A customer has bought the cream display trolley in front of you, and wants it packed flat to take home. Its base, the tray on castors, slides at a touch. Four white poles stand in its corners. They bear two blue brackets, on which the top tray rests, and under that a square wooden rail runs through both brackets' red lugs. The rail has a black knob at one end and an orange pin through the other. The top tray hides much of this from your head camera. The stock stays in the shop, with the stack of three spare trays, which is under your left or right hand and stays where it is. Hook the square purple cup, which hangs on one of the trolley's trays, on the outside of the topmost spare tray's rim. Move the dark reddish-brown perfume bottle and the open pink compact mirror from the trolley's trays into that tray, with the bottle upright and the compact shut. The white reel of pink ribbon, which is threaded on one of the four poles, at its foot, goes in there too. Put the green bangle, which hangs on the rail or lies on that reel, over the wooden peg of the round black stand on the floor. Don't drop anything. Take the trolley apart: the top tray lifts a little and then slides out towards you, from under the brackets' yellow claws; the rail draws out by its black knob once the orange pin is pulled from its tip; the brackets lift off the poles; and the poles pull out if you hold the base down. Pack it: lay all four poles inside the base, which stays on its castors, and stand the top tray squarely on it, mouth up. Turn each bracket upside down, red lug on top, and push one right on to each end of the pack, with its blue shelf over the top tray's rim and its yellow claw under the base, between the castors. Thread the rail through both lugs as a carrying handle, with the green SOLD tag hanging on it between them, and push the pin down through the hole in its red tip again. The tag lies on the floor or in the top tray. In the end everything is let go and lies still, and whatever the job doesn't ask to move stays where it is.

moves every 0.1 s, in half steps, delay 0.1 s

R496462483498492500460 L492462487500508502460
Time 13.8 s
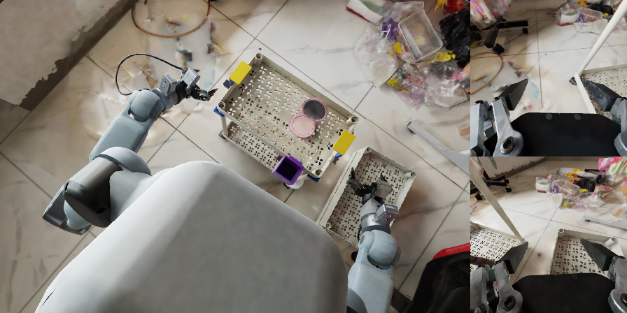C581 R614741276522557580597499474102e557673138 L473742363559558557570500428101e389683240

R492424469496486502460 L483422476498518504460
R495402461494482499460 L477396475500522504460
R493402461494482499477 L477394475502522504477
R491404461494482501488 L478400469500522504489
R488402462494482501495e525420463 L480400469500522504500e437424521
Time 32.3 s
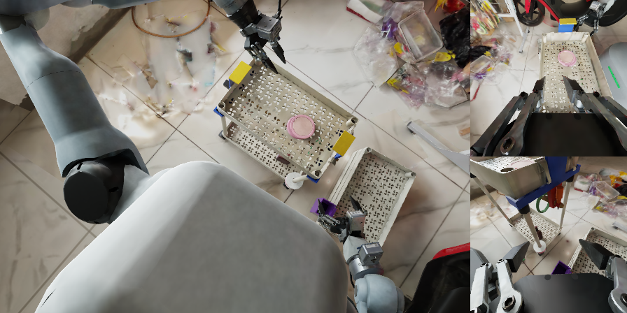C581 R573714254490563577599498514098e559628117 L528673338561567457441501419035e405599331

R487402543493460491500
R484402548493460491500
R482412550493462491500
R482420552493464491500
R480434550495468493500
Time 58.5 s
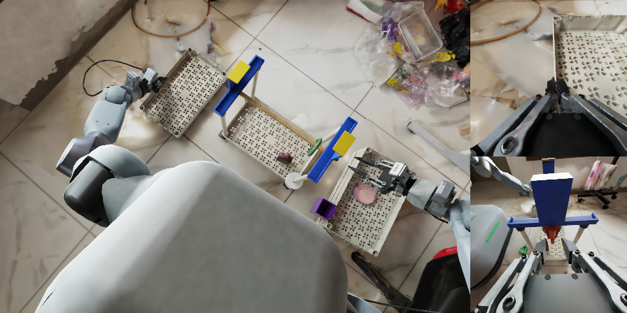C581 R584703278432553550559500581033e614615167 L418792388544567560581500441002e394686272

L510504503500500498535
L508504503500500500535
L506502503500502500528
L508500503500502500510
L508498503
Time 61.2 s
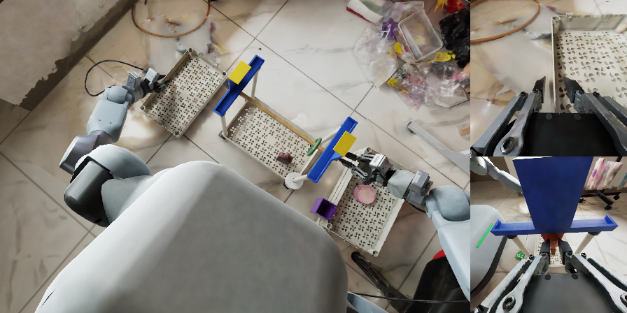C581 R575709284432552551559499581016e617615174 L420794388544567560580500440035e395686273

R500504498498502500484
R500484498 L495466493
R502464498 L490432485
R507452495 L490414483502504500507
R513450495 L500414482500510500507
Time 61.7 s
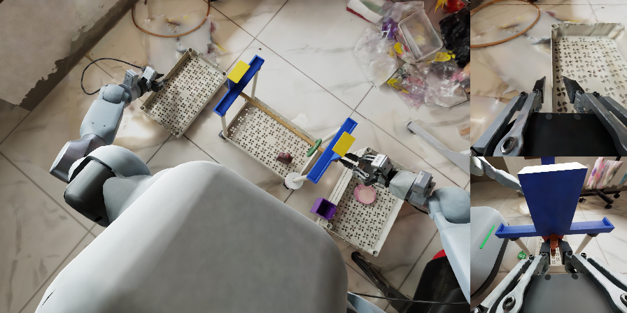C581 R575705283432553551560501580016e616615171 L419786387545567559580500440036e390683269

R523472473504500497490 L521426480500524500505
R532492455507500493490 L533434480500534500500
R521512440507502491490 L537442478498538502500
R506518436512502487490 L539446479498538502500
R492522433512502485490 L543448477498540502500
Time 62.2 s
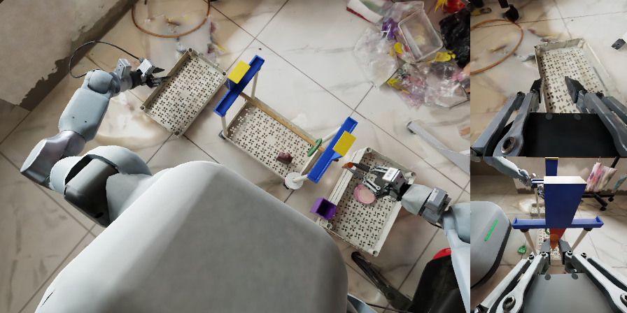C581 R581702273435555553560492580016e610615158 L426768382558568545563499422042e379674268

R490524434512502487490 L543450475498538502500
R488526436510502487490 L545450479500538502500
R490530434508502485490 L547448481500538500500
R486528436508502485490 L547448481500536500500
R486530436508504483490e428516431 L547450481500536502500
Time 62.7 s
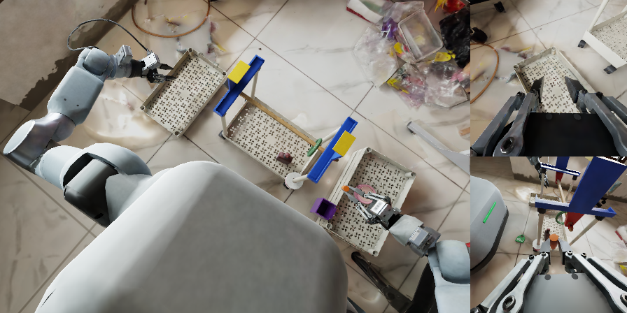C581 R580709257445558560558476578016e596618139 L437756375569569522533497406042e375666277

R483534438504504482490e423516434 L549450480500536500500
R483532444504504482490 L551448480500534500500
R482534449504504480490 L549452478500532500500
R480540445500506480490 L551450478502532498500
R474542447498506482490 L551452478502530498500
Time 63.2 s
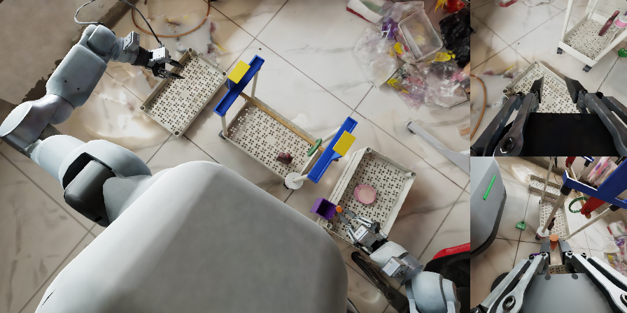C581 R577719241459565563555462575016e578621125 L449744369572570500503496400042e375660287

R474544450496506481490 L551452480502530500500
R473550454492504481490 L553452478502528500500e503470541
R473554458488504480490 L553452478502526498500e501466540
R472556464486506480490 L551454474502526498500
R470556466486506480490e461508487 L552456472502526498500
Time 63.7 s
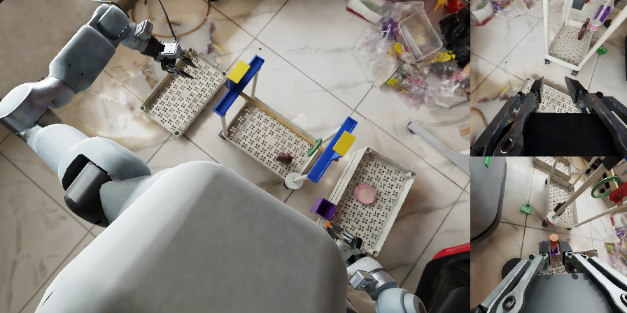C581 R573732229475576560549457576016e564621118 L461732363570569483479497402042e377655295

R467560472484502482490e479516493 L551454476502524500500
R470562478480502481490 L553452476502522500500e506472533
R473562487478502479490 L555452474504520498500e506466535
R469564492478500481490 L550456474504522500500
R468566498476498481490 L552456470502522500500
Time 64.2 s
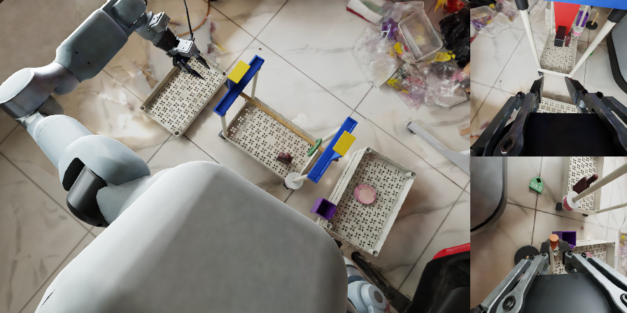C581 R568749221494589545543462582016e562626118 L473721356565570470459499409042e379651303

R472568501474496481490 L555452474504522498500e520488533
R473566509474494481490 L554452472504524500500e523482539
R476568513474494479490 L550454472504526502500
R479568522472492479490 L532472486502516500500
R479568528472492479490e459646559 L517488496
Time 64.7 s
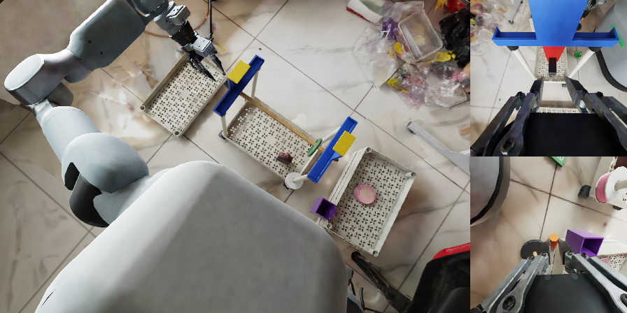C581 R564766220512597521533476591016e570648128 L485710349557572460442500418042e385650310

R483564538472492479490e439646567 Le493466511
R480566536472492479490 Le490460513
R489564539473490477490 L494502503
R488560533474490481490e432598582
R493538525483494488490e428562548
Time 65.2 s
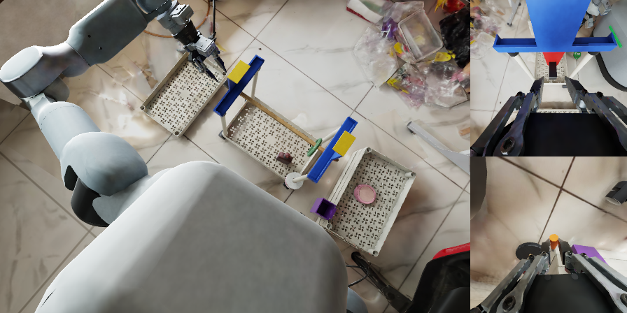C581 R561782227532595498522495597016e559679145 L486709348556572459441500419042e385645312

R493534507493498495490 Le497476508
R504534502 Le495472509
R504534500e453514506 L498502502
R500528502e443514503
R497524494
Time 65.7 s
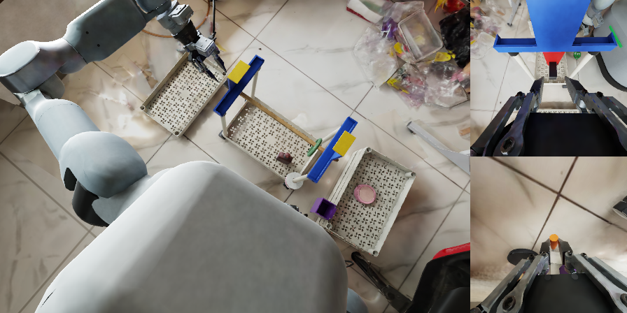C581 R560790231536593495519498598016e547688151 L486709348556572459441500419042e384642313

R501516494
R502514498e469506504 Le497480506
R502514500e463508506 Le497476508
R499516494 L496502502
R501514494
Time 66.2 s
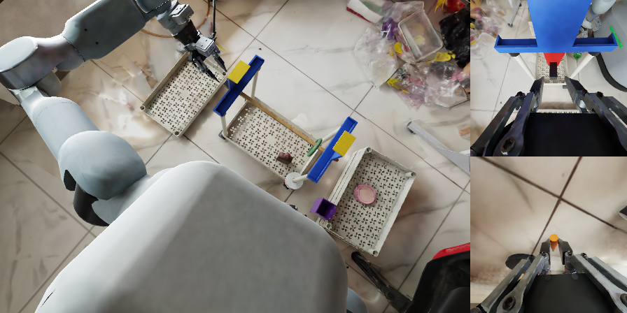C581 R560794230536593494519498598016e539689152 L486709349557571459441500419042e384640314

R500510498498500500516
R500506500498500500516
R502502502500500500514e485504504
R502502502500500500505e486502502 Le500488504
R500502498 Le500488504
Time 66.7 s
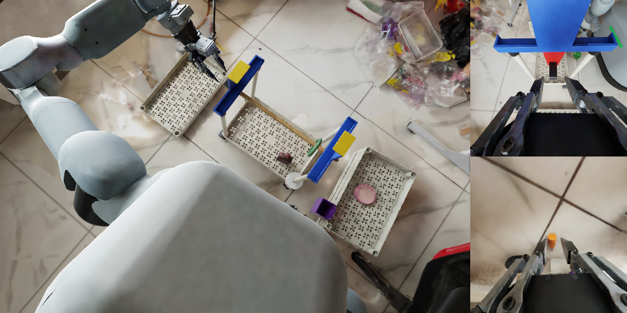C581 R560795230536593494519499598030e537690152 L486709349557571459441500419042e384639314

hold
hold
hold
hold
R490472501 L507512495
R482442502 L513526490
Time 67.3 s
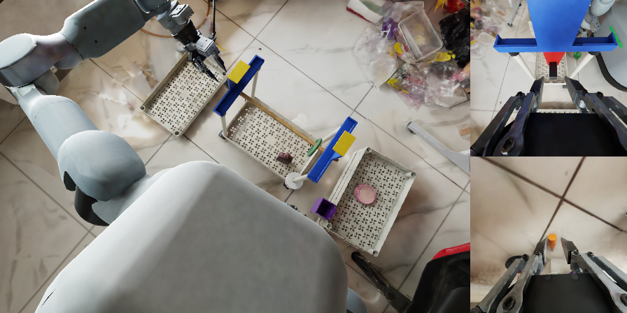C581 R560795230536593493520500598031e536689152 L486710349557571459441500419042e384638315

R481448508 L512526487
R492450517507502507540 L515530480
R500440520512506514540e499484478 L521532480
R516432532520508521540e505480472 L521530476
R524436535523510527525 L517526480e507500507
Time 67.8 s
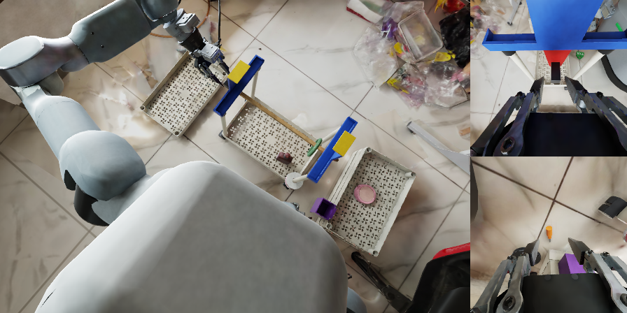C581 R557781233529596497522496597066e536687148 L490716347557571460442501419042e385640315

R536436537523510525514 L510516487500500502471e505494507
R534434534523510525506 L505506491500502502471
R528432534523508529500 L502500496500502500479
R530430532521506529500e549478482 L500502498500500500493
R532430532521506527500e558476485 L500502496500500500494
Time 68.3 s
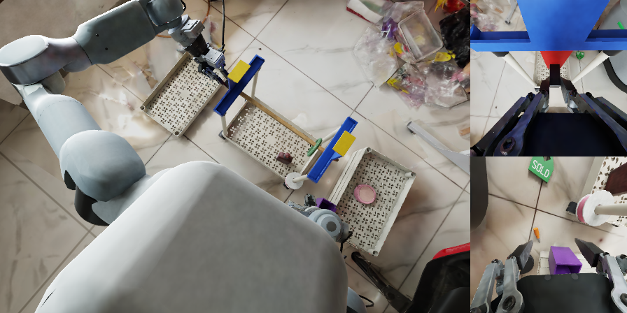C581 R561766241501599515532485593085e542682142 L492718345557572459441500419020e386640316

R530430532519504526500 L500502496500500500494
R522456521512502516500 L500502496500502502504
R522456521510504515500e553480496 L498502496
R511442527513502526500e573472495 Le501488506
R526456519508502515500 Le499486506
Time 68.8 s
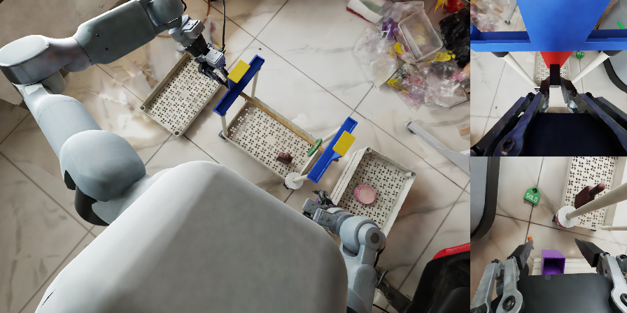C581 R563752248479594528539481590085e554677140 L492718344556572459441500419020e386640316

R523456523508502517500
R513444530511502526500e562474505
R525450527510504517500e573460499
R526454521506502517500
R515444528509502525500
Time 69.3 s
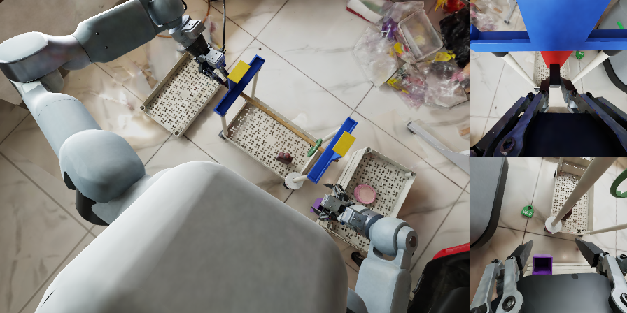C581 R567739254463586536544482588085e568671141 L492718344556572459441500419020e386638317

R524446531510504519500e555470511
R526448531508504519500e568456508
R523446529506502521500
R522444535508504521500
R523440539508504521500e554470521
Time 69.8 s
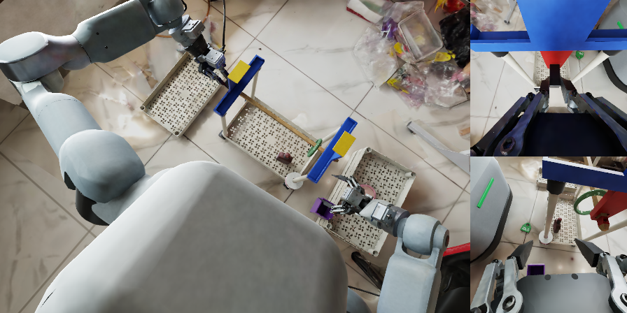C581 R570725261447573543550485585085e579666144 L492718344556572459441500419020e386638317

R525438539506504521500e564456520 Le500488504
R528444534504504519500 Le500488504
R515466522503504512500
R515462524503504512500e539464513
R512448532502504518500e550452518
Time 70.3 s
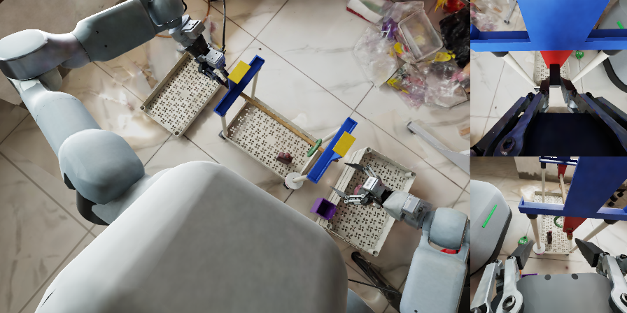C581 R575711270438561549555489583085e588662149 L492718344556572459441500419020e386637318

R522446533502504516500
R515466522501502510500
R512470520501502508500e529470514
R506466519501502510500e533460512
R508472515499502508500
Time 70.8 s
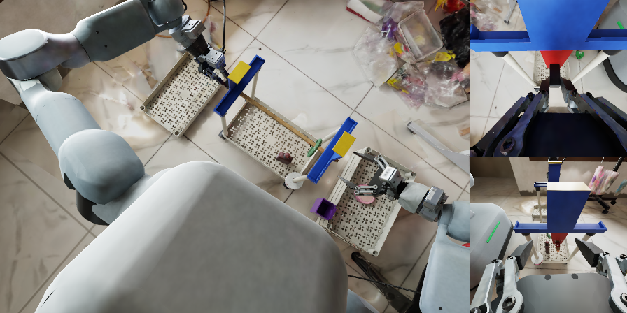C581 R578700276432552552558495581085e597655153 L492718344556572459441500419020e386637318

R505478513499502508500
R505480511e517478508
R505484509500500504500e521470507
R505488507500500504500 Le500488504
R503488506 Le502488504
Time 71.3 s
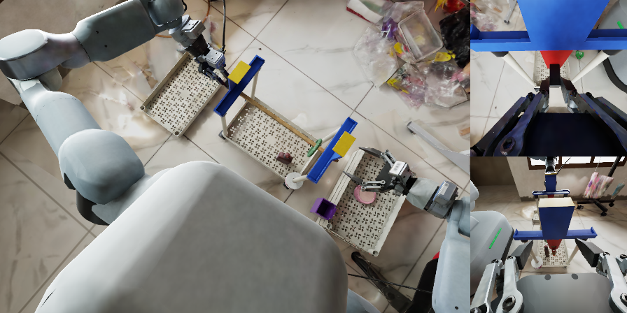C581 R579694279430549552559498581085e601649155 L492718344556572459441500419020e386637318

R501486508500500504500e511482505
R501486508e513478506
R503494504500500502500
hold
hold
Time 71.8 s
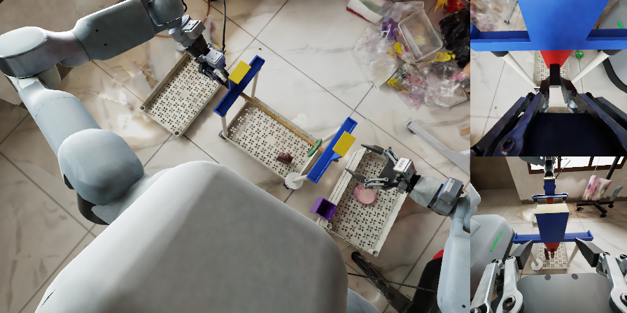C581 R580692280429547553559499581085e603647157 L492718344556572459441500419020e386635318

hold
hold
R487506508
R476516515502500502500
R468522518502500504500
R468522518e499514510
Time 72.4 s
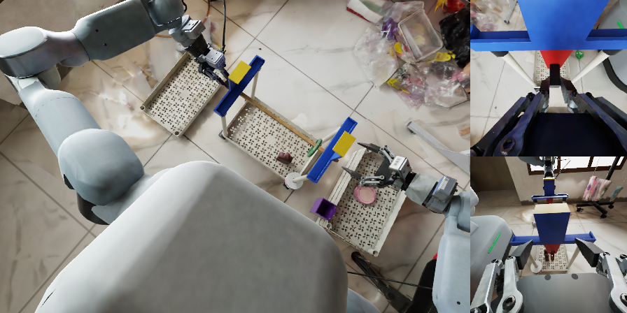C581 R577694282428545553559499580085e602649158 L492718344556572459441500419020e386635318

R474516517e503504508
R476512513
R485506508502500500460
R491504505500500502460
R498502502500500500460
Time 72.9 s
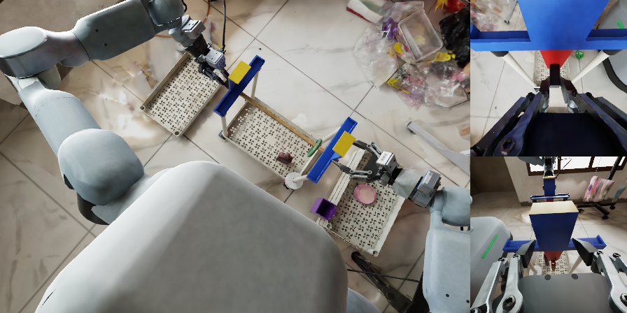C581 R572697286428544554559499580070e602652159 L492718344556572459441500419020e386635318

R500502500500500500465e504492500
R500502498500500500465
R500504498498500500465
L491498507
L480498516
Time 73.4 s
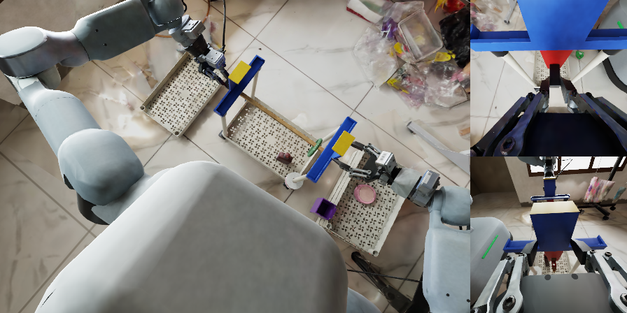C581 R571697286428544554559499581064e603651160 L492718344556572459441500419020e386635318

L460498531
L444498544
L444498546
L444498548
L444498550502496502500
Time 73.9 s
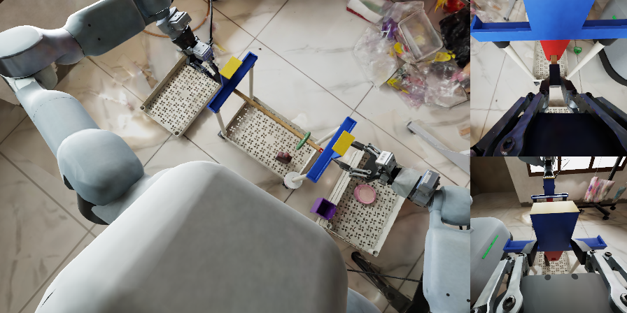C581 R571697286428544554559500580064e603651160 L481719351555572458440500420020e385634318

Re506486499 L444498550503496504500
Re506484499 L450498546507498507500
L457498539509498509500
L462500534509498509500
L475500521505498507500e500482504
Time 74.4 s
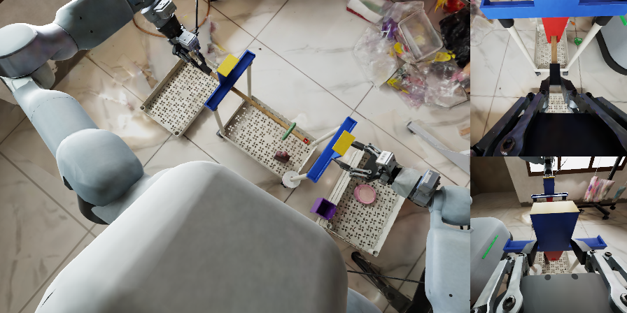C581 R572697286428544554560500580064e604649160 L470719360552576462441500419020e385633317

L482498518503500504500e501484506
L482498518503500504500
L480500518503498504500
L482500514503498504500
L482500514503500504500
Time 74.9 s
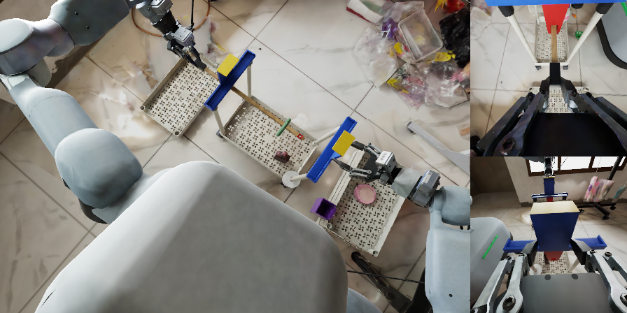C581 R572697286428544554559500580064e604649160 L465718364549579464441500419020e385630318

L484500514503500504500
Re504488498 L484500514
Re506488499 L487500510502498504500
L491500509e500488502
L497498506e500488502
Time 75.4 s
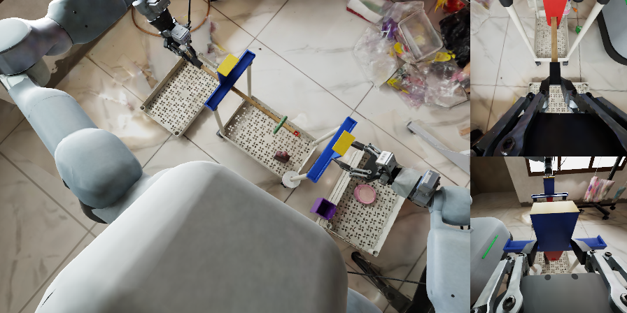C581 R572697286428544554559500580064e604648160 L462719366547581465441500419020e384630318

L500498504
hold
hold
hold
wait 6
L494506503497500494500
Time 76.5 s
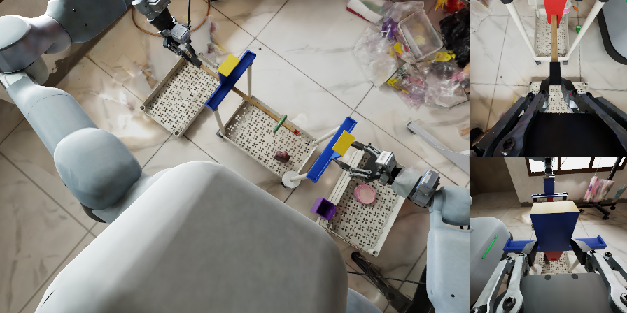C581 R572697286428544554559500580064e604648160 L462719366547582466441500419020e385629318

L485514506493498489500
L466518514495496493500
L453518521
L449514526
L449512526498496502500
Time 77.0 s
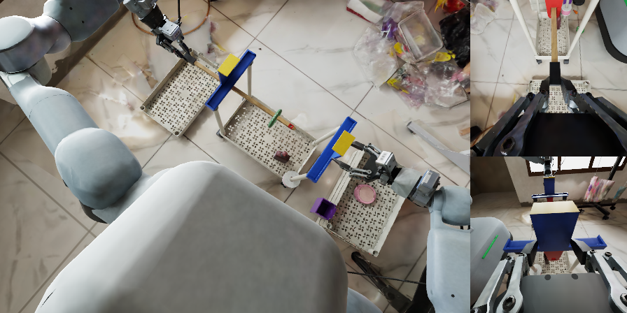C581 R572697286428544554559500580064e604648160 L455720370552578465442501418020e385630319

L442510529503496508500
L436508533508496515500
L440504531510498515500
L440502533512496518500
L435504534512496520500e492478497
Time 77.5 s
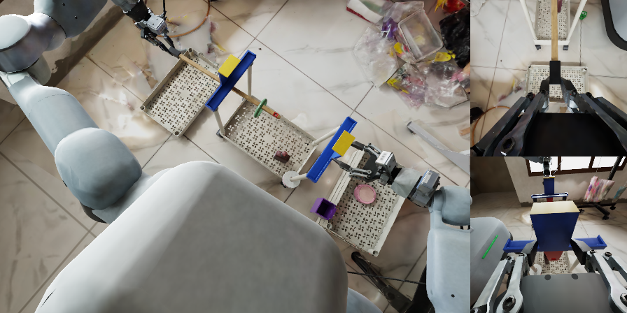C581 R572697286428544554559500580064e604648160 L440723378545585471445500417020e385629319

L440500531512498518500
L440502531512498518500
L438502531512498518500
R500500500500500500523e504490500 L468502518505498511500
R500500500500500500523e504490500 L491500505
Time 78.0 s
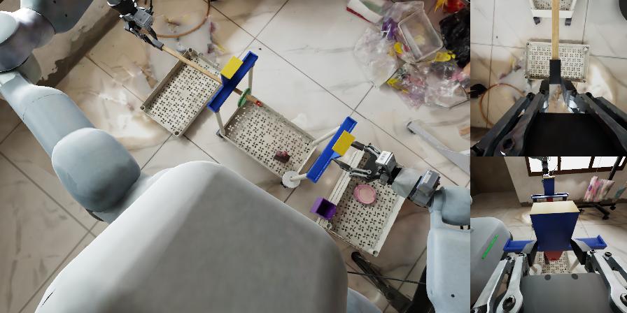C581 R572697286428544553559500580064e604648160 L425723386531593481447501415020e383625317

R500498500500500500520
R499490506504500500506 L504500498
R499488506 L504500498
R499490506 L504500498
R499490506
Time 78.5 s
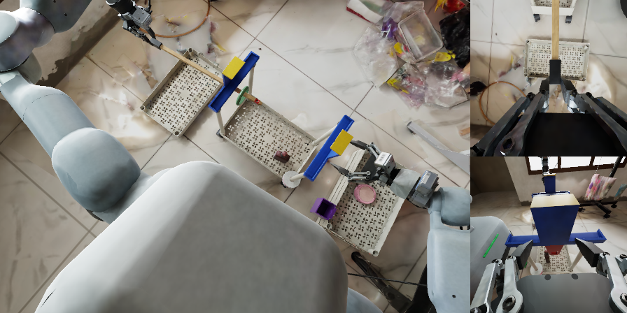C581 R572699285428545553559501580085e605646160 L424723387531593481447500415020e383625317

R499490506
R500490504
R521478490
R542466473
R543448479495500495513
R527434491489496493513
R514428502493494493509
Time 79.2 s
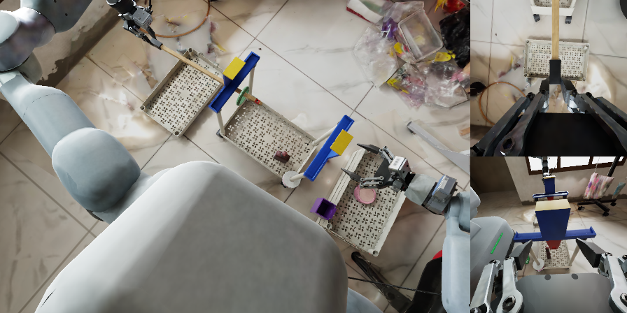C581 R578692281428547551559503581091e606641158 L424723387531593481447500415020e383625318

R496434520493494489500
R476438533488492486500
R472448533493490491500 Le500488502
R463462538495492491500 Le500486502
R455480543491492489500e521510563
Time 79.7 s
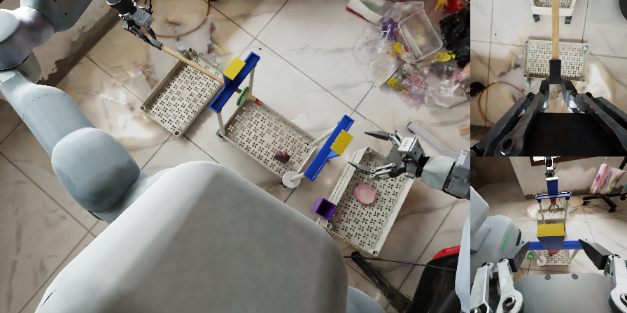C581 R576680286430558542555507583097e610643167 L425723386531593481447500415020e384625318

R436484549493492489500e522504565
R438496547495494489500
R437502541495494491500
R437506541495496491500
R437510541497498492500e511496558
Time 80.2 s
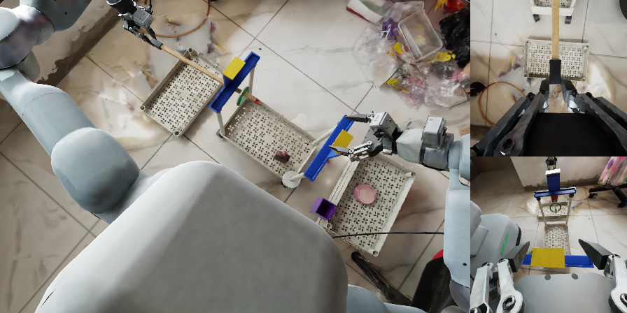C581 R562680296434567534553509584097e613647182 L425723387530593481447500415020e384624318

R437512539497496494500e513488556
R439518535497496492500
R437522537499500492500
R438522533499500494500 Le500488502
R440526529497500494500 Le502486502
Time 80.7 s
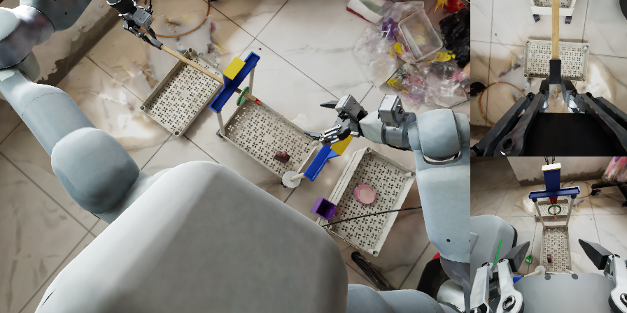C581 R547685307439572532554508584097e615645196 L425723387531593481447500415020e384624318

R442530531497500494500
R444530528497498492500
R444530528499500494500
R444532529501500494500
R444536528
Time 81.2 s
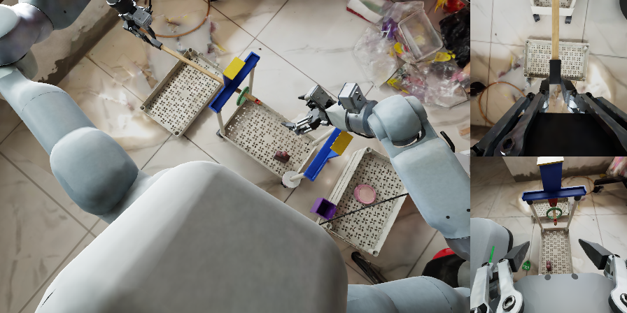C581 R534693315443576532556507583097e618634210 L424723387531593481447500415020e384622319

R444534529500500496500
R448536534e487496561
R448536532502500496500
R452538534
R450540534504498500500e479504556
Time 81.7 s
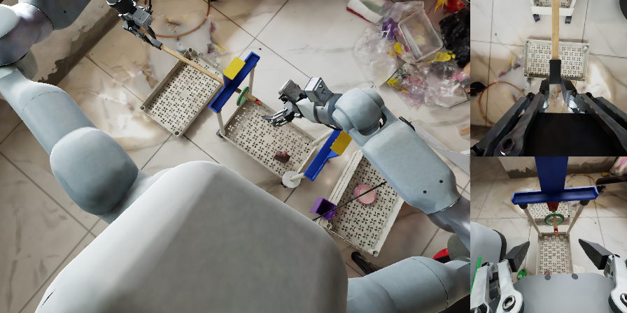C581 R521703323446577534557504582097e615634225 L424723387531593481447500415020e384622319

R456540531e481494554 Le502488502
R476526519 Le502486502
R481518522502498500500
R479516524504498500500e488482533
R478518519e490476535
